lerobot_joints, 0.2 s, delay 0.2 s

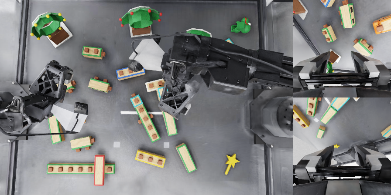R joints -13 10 -5 8 102 20, 48 -120 207, -22 -27 -94, 85 -53 -5, 51. L joints -4 -19 48 36 60 6, 93 216 125, 51 -12 -85, -74 44 -51, 52. Camera -7 -11 712, 9 -1 -100, 2 -100 1
{"right_j1.pos": -12.6, "right_j2.pos": 10.2, "right_j3.pos": -4.8, "right_j4.pos": 8.3, "right_j5.pos": 102.4, "right_j6.pos": 20.0, "right_grip.pos": 90, "left_j1.pos": -4.1, "left_j2.pos": -18.5, "left_j3.pos": 48.1, "left_j4.pos": 36.4, "left_j5.pos": 60.0, "left_j6.pos": 6.2, "left_grip.pos": 92}

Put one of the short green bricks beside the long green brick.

{"right_j1.pos": -19.9, "right_j2.pos": 0.0, "right_j3.pos": 6.4, "right_j4.pos": 6.8, "right_j5.pos": 98.0, "right_j6.pos": 17.4, "right_grip.pos": 91, "left_j1.pos": 10.3, "left_j2.pos": -14.2, "left_j3.pos": 42.8, "left_j4.pos": 25.5, "left_j5.pos": 55.2, "left_j6.pos": 19.4, "left_grip.pos": 92}
